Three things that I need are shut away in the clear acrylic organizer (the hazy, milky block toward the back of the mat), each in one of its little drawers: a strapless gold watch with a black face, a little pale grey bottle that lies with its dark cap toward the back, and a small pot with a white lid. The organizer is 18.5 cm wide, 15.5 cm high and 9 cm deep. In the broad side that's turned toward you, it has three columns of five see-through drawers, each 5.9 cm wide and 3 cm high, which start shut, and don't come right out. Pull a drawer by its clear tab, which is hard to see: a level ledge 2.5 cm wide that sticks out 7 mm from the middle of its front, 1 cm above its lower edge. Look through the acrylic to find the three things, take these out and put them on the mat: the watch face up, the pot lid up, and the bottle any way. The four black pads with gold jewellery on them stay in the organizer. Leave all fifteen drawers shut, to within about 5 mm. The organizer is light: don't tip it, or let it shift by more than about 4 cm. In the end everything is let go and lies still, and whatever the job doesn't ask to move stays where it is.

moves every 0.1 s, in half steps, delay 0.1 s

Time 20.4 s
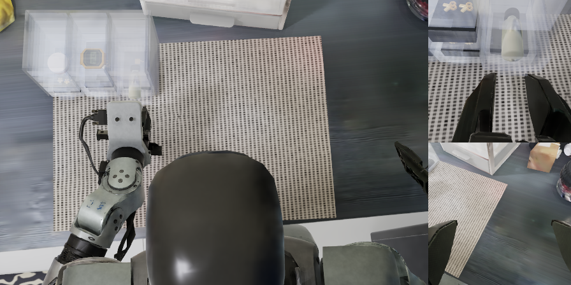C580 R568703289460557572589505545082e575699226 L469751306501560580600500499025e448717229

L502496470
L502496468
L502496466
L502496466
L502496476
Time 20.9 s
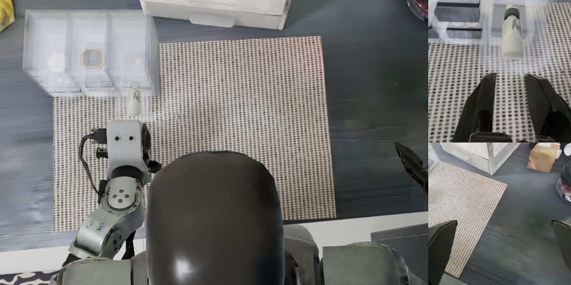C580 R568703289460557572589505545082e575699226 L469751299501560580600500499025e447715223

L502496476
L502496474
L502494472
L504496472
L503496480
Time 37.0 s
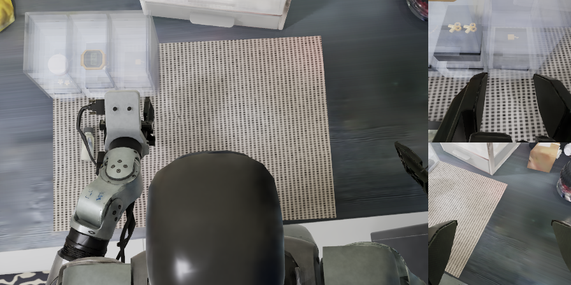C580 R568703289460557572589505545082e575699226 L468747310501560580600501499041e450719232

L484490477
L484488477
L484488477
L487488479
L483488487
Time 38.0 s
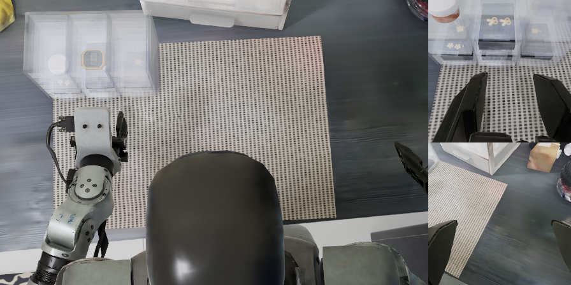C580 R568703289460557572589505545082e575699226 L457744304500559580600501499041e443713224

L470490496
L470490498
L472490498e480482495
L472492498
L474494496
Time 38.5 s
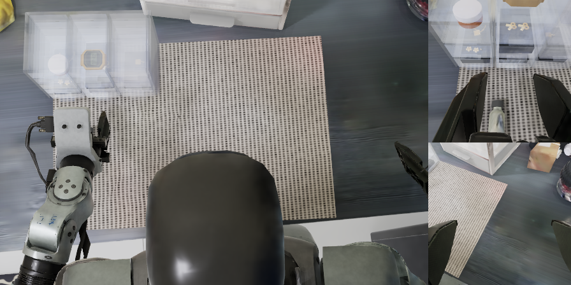C580 R568703289460557572589505545082e575699226 L450741304501559581600501498041e440710223

L476494496
L476494496
L478494498
L478496498
L480496499
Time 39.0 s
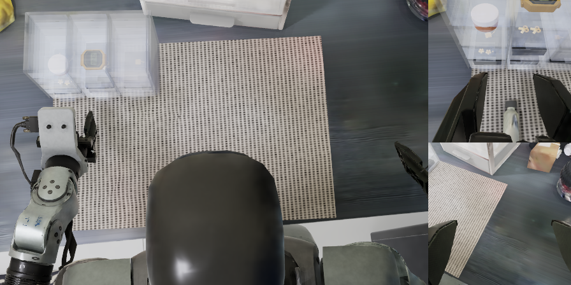C580 R568703289460557572589505545082e575699226 L446740303501559581600500499041e438708222

L482496497
L484496497
L486496497
L486496499
L488498497
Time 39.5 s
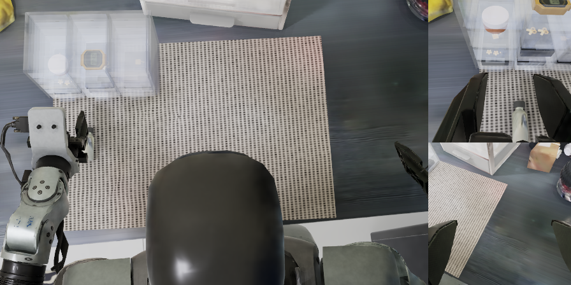C580 R568703289460557572589505545082e575699226 L444740303501559581600500499041e437707222

L486498497
L486498497
L484496499
L486496499
L484496497
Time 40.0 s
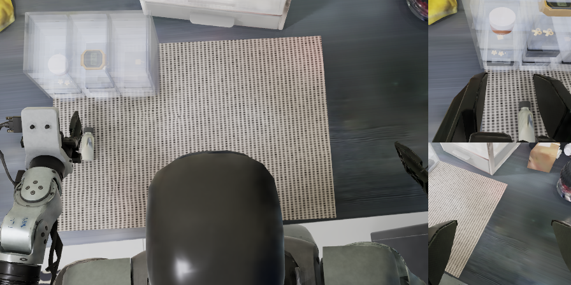C580 R568703289460557572589505545082e575699226 L441739303501559581600500499041e436706221

L484498497
L484498497
L488498499
L492498499
L496498500
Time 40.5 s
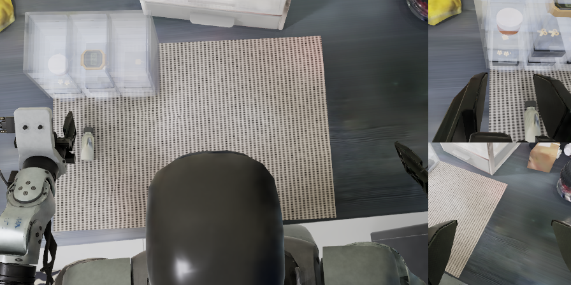C580 R568703289460557572589505545082e575699226 L440739303501559581600500499041e436705221

L496500498
L496500498
L496500498
hold
hold
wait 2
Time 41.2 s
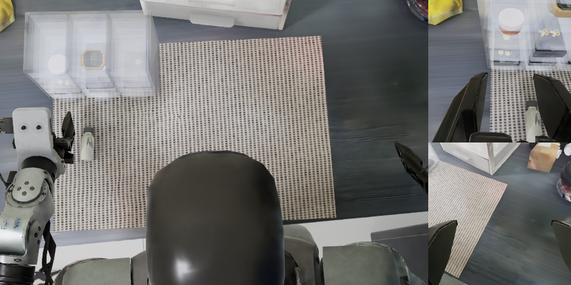C580 R568703289460557572589505545082e575699226 L439739302501559581600500499041e436706222

L501504510
L502508522
L504514528
L504518528498498500500
L504518528
L503514520
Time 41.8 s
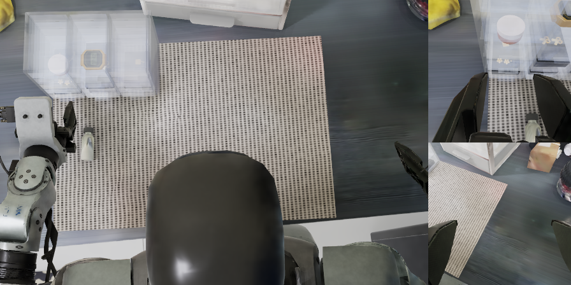C580 R568703289460557572589505545082e575699226 L440740308501558581600498500041e436707226

L503512516
L503510518
L504508522
L502508522
L503506514
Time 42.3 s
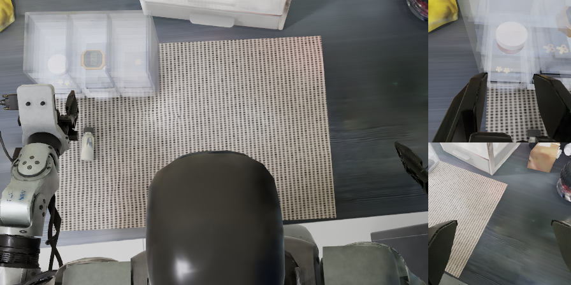C580 R568703289460557572589505545082e575699226 L439742313500559581600499500041e436709231

L503504510
L504502504
L504500504
L504498504500502502460
L504498504500500502460
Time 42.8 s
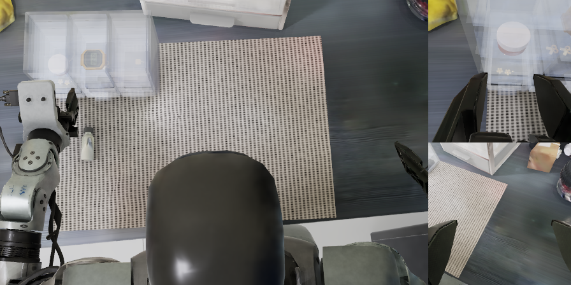C580 R568703289460557572589505545082e575699226 L439743313500560580600499501027e436709232

L504498504500500500473
L504498502500502500475
L504498502500502500475
L502498502500500500475
L501498490
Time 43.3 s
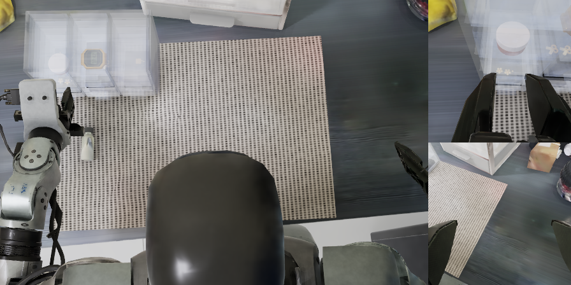C580 R568703289460557572589505545082e575699226 L440743313500560580600500501026e436709232

L502500476
L502500478
L502500478
L502500472
L500500466
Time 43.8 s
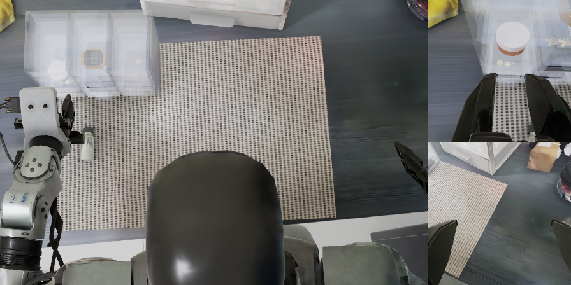C580 R568703289460557572589505545082e575699226 L440743308499560580600500501026e436708227

L500500464
L500502466
L500500466
L502500466
L502500466
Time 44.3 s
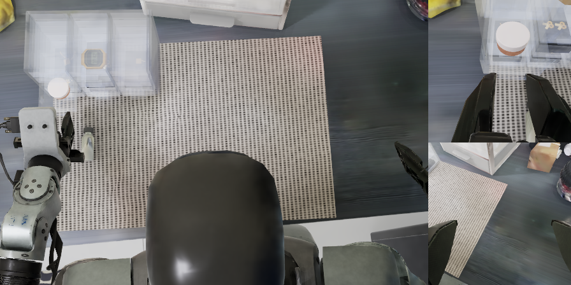C580 R568703289460557572589505545082e575699226 L440743302499560580600500501026e437707221

L502500466
L502500476
L502500476
L500502472
L500502468
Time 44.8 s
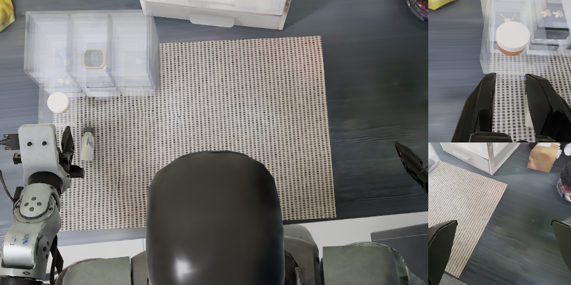C580 R568703289460557572589505545082e575699226 L440743296499559581600500501026e438704215

L502500470
L501500480
L501502486
L499502490500500500514
L499502492500500500512
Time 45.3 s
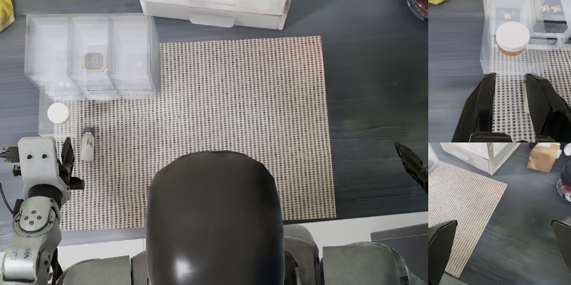C580 R568703289460557572589505545082e575699226 L440743293500559581600500500031e439703212

L499502492500500500510
L497504492
L497504492
L496504494
L497498492498504500500
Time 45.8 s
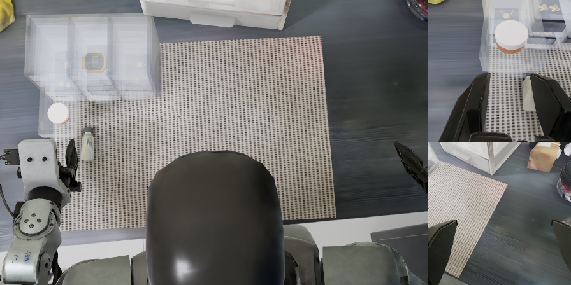C580 R568703289460557572589505545082e575699226 L440743292500559581600500500036e439702211

L497492486498510500500
L495482482496522500500
L499474482498532500500
L499470490498542500500
L498474496500544500500
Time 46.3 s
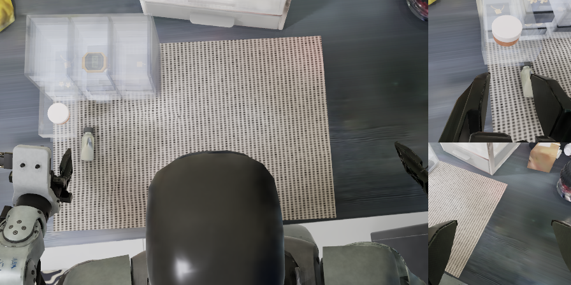C580 R568703289460557572589505545082e575699226 L440739288517561577598500478036e435695211

L496476502500546502500
L494478502500544502500
L492480501500544504500
L492480501500544504500
L492480505500546506500
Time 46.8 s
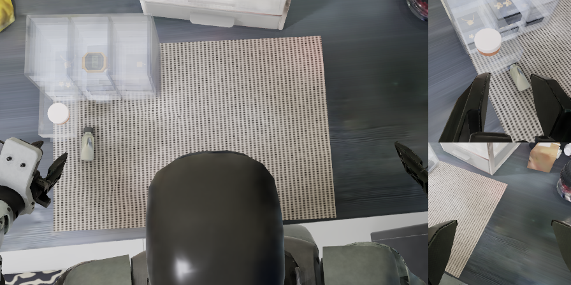C580 R568703289460557572589505545082e575699226 L440735288540562568586501449036e430690215

L492480505497546508500
L491482507497544510500
L494486506495542512500
L493490510495540516500
L493492512493540520500
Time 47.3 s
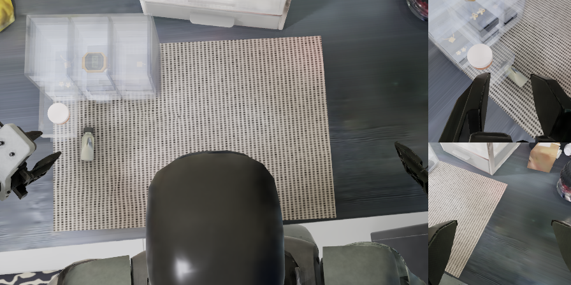C580 R568703289460557572589505545082e575699226 L440731290556568547560506420036e425686225

L491498513492538526500
L491500513492534530500
L491504515492530532500
L491504515492524530500
L489506513494516526500
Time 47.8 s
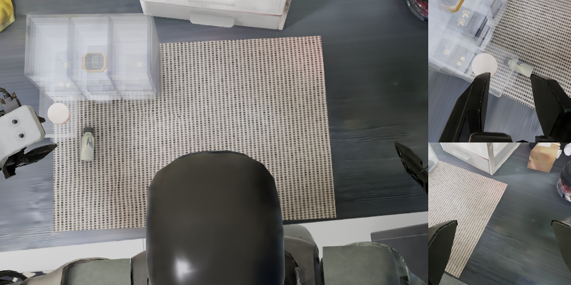C580 R568703289460557572589505545082e575699226 L440730294552580531537512408036e423683234

L489508509494514524500
L489504513495514522500
L491500515497514522500
L489502509495510520500
L487502507495508520500
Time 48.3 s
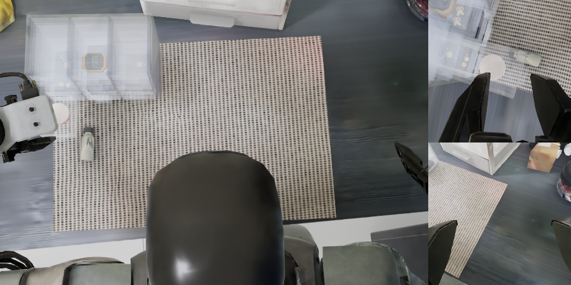C580 R568703289460557572589505545082e575699226 L439732296542588523524514404036e422682240

L491500511497510518500
L489498513499510518500
L489500513499510518500
L489500511499508516500
L491498513499508516500
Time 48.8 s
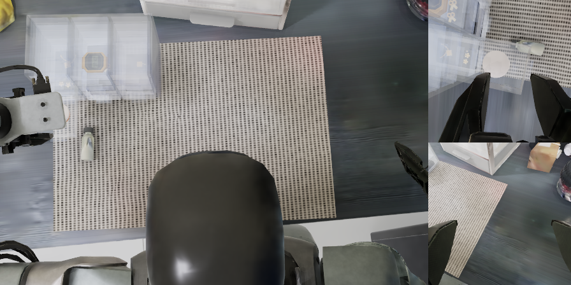C580 R568703289460557572589505545082e575699226 L439732298534593517513514402036e423683244

L491498513497508516500
L493496516499510518500
L491498513499510518500
L489498509499504514500
L491496509499504510500
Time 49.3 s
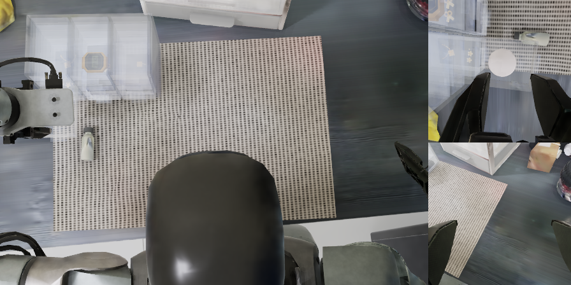C580 R568703289460557572589505545082e575699226 L439733300524596513503512401036e423684247

L493494512499504510500
L493492512501504508500
L493494510
L491492507
L493490510
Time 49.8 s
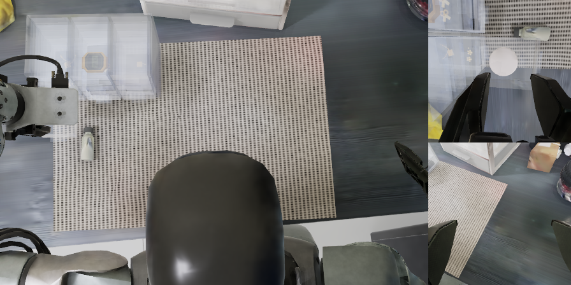C580 R568703289460557572589505545082e575699226 L439733300521597510499511401036e424685249

L493490510
L493490510
L495492508
L498494506
L498496504
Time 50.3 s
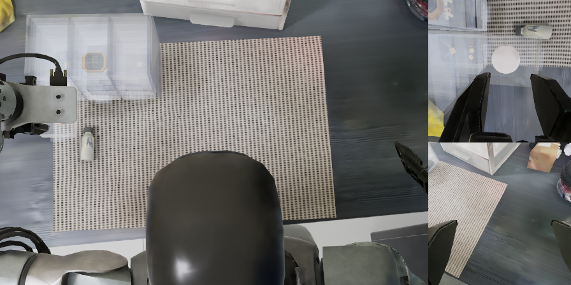C580 R568703289460557572589505545082e575699226 L438732301520597512499512401036e424684249

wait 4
L502504500
L502508500
L504510500
L506512498
L506514496
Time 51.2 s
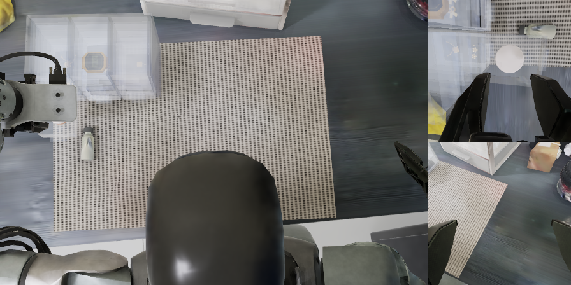C580 R568703289460557572589505545082e575699226 L438733302520597513500513401036e424685249

L506514496
L506516496
L506518496
L504518496
L504518496e500496502
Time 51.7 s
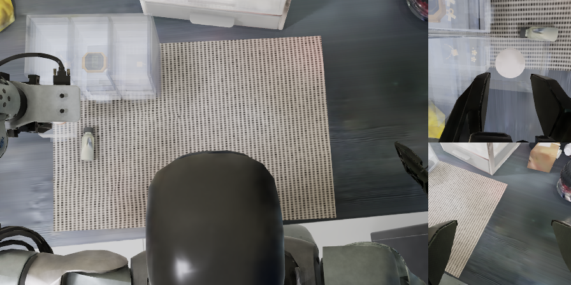C580 R568703289460557572589505545082e575699226 L439735302520597513500513401036e424686249

L504516496e500496502
L506516496
L506518496
L506516498
L506514498
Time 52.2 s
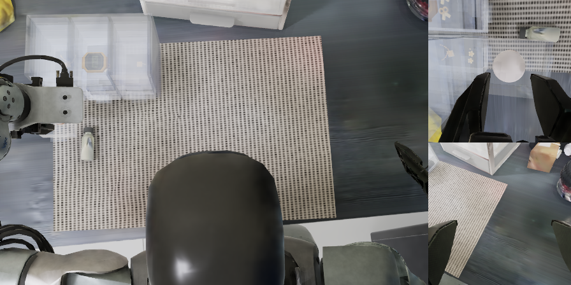C580 R568703289460557572589505545082e575699226 L439738302520597512500513401036e424686250

L506514498
L504514500
L504516500
L504514500
L504512500
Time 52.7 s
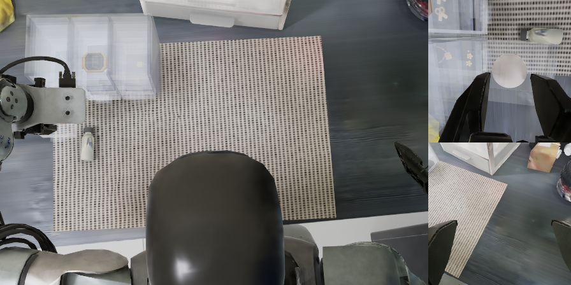C580 R568703289460557572589505545082e575699226 L440740302520597512501512401036e425687251

L502510500
L502512500
L504512500
L504510500
L504506498
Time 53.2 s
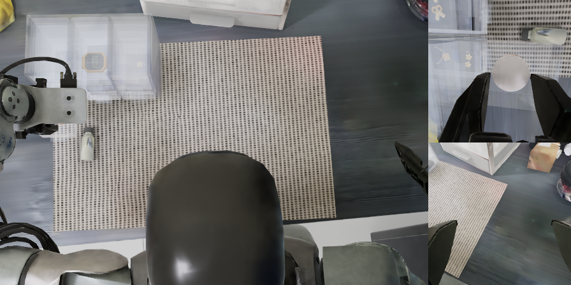C580 R568703289460557572589505545082e575699226 L440741303520597512501513401036e425688251

L504504498
L504504498
L504504498
L502504498
hold
hold
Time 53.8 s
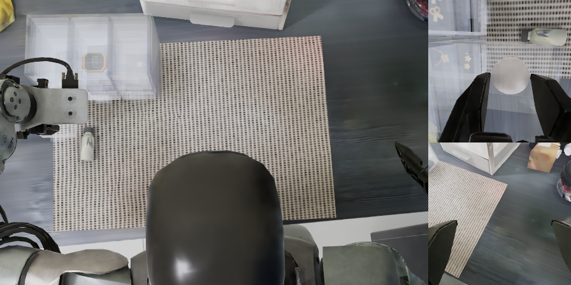C580 R568703289460557572589505545082e575699226 L440742302520597512500512401036e425689251

hold
hold
L500500500500500500484
L500500500500500500484
L500500500500500500491
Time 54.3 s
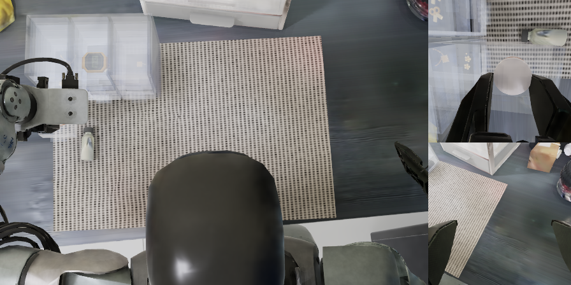C580 R568703289460557572589505545082e575699226 L440742302520597512500512401029e425688251

L500500500500500500492
L500500500500500500492
L500500500500500500492
L500488498
L500476496
L502456494
L502442494
L515452491
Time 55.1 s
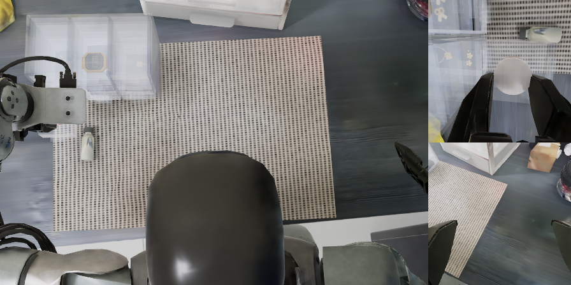C580 R568703289460557572589505545082e575699226 L439735301519598512499512401029e424686250

L525466490
L533478490
L525484490
L527490492
L529494492
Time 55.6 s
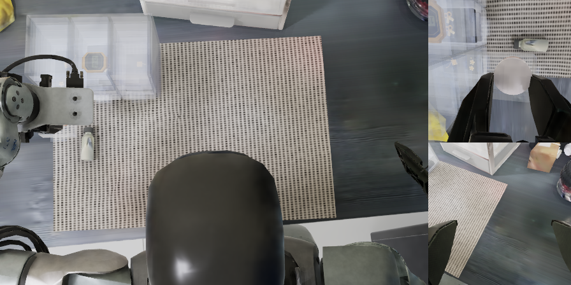C580 R568703289460557572589505545082e575699226 L444731300519597512499512401029e424683249

L533498490
L535498490
L535498490
L535498490
L533500490
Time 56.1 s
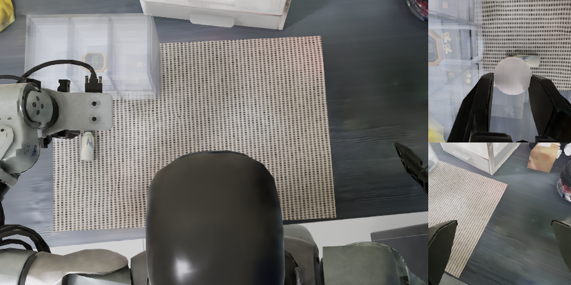C580 R568703289460557572589505545082e575699226 L453731297520597512500512401029e424684250

L520500493
L520504495
L522508494
L529510492
L529510492
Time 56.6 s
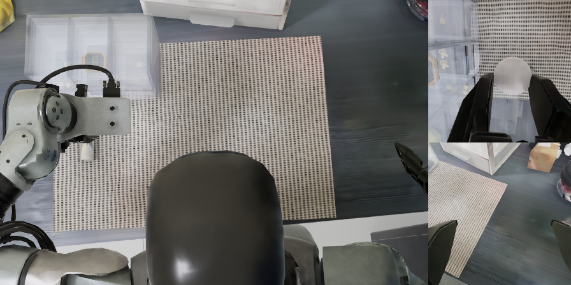C580 R568703289460557572589505545082e575699226 L458732296521597512500512401029e425686252

L531510492
L531512492
L529512490
L519520493
L508528497
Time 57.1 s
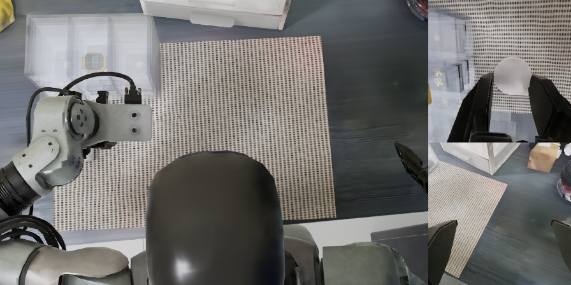C580 R568703289460557572589505545082e575699226 L464735294520597512500512401029e427690254

L502534498
L502536498
L502536498
L504536498
L502536496
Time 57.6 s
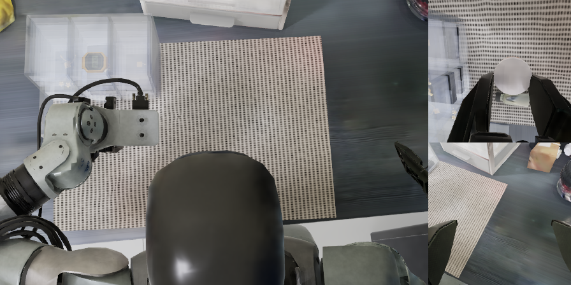C580 R568703289460557572589505545082e575699226 L465741294520597512500512401029e428693254

L502528498
L500528498
L502530498
L502536496
L502538496
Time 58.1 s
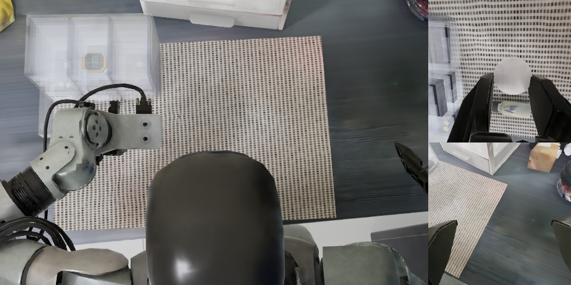C580 R568703289460557572589505545082e575699226 L465748294520597512500513401029e429696254

L500536496
L500536498e504506502
L500536498
L504534494
L504530494
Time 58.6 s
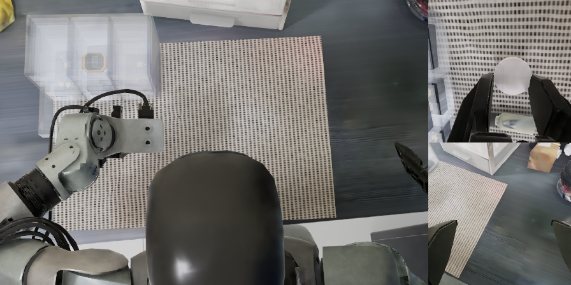C580 R568703289460557572589505545082e575699226 L465755295519597513500513401029e430698254

L502520494
L502514494
L502508496500500500514
L502506494498500500514
L502504494498500500510
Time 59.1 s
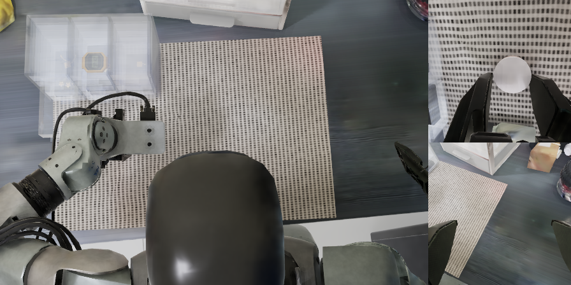C580 R568703289460557572589505545082e575699226 L465757295520597513500513401041e431699254

L502502494
L502502494
L502502496
L502502496
L502486494
L500470494
L497452490504492494500
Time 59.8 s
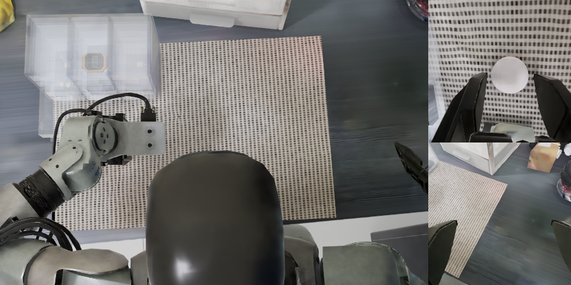C580 R568703289460557572589505545082e575699226 L465755293519597512500512401042e430698252

L495440490509480489500
L491448487513468483500
L491460491515462481500
L486470493517458479500
L484470499519458479500
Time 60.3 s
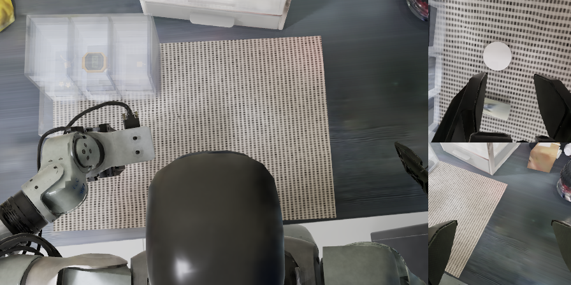C580 R568703289460557572589505545082e575699226 L463749288525594522523516404042e427696243

L480472501519458479500
L480470505521458479500
L480472505521458479500
L478472506521458481500
L474474506521458481500
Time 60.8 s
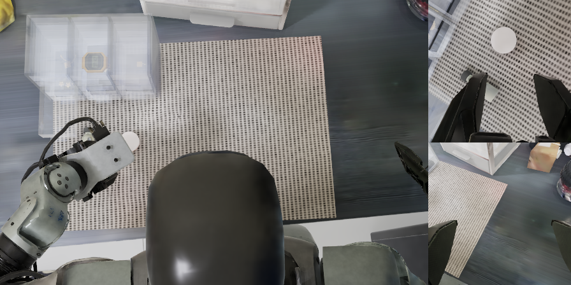C580 R568703289460557572589505545082e575699226 L458745286528586543558520421042e429697227

L470476506519458481500
L468478506519458481500
L468480506517460481500
L466484502517460481500e527504454
L464486502517460481500e527502458
